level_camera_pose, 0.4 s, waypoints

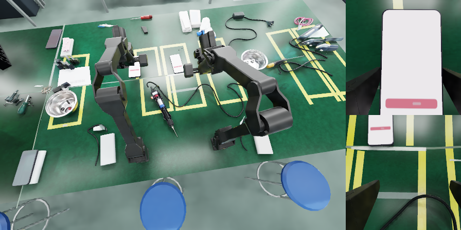R 133 525 439, -9 87 49, 99 0 17, 86. L -240 571 525, -4 91 42, 100 -1 10, 68. Camera 659, -1 94 34, 100 1 0
R533631360491587549599500517086 L440643381496591542600499510068

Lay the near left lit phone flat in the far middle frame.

R533631360492587549599500517086 L454654397495591542599500512027
